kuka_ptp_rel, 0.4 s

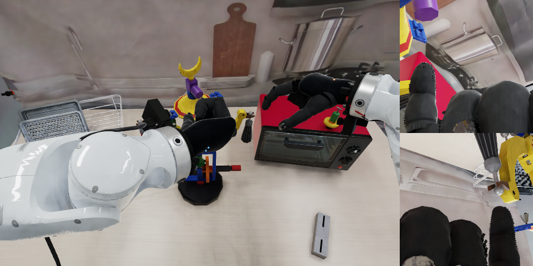R joints -70 -56 96 -106 -20 -24 57, 462 -177 358, -25 75 -62, -95 -31 1, 50, tips -21 -123 197, -14 -193 196, -4 -127 90, 6 -125 86, 10 -127 69. L joints 23 -44 -14 -136 115 -35 -26, 430 -7 403, 92 25 -30, 26 -96 2, 28, tips -27 139 190, -21 171 182, -11 134 94, -1 132 80, 10 126 67. Camera 95 -10 697, 69 2 -72, 0 -100 -3

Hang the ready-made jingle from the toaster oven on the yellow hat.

R: PTP_REL {A1 1.05, A2 3.56, A3 -1.22, A4 -0.07, A5 -8.41, A6 -8.42, A7 -1.61}
R: GRIP(44.4)
R: SET_thumb({thumb_x 2.1, thumb_y -1.9, thumb_z -0.4})
R: SET_index({index_x 1.9, index_y 2.1, index_z -0.6})
L: PTP_REL {A1 -0.82, A2 -0.77, A3 -1.19, A4 0.24, A5 -1.75, A6 -1.60, A7 -1.07}
L: GRIP(30.7)
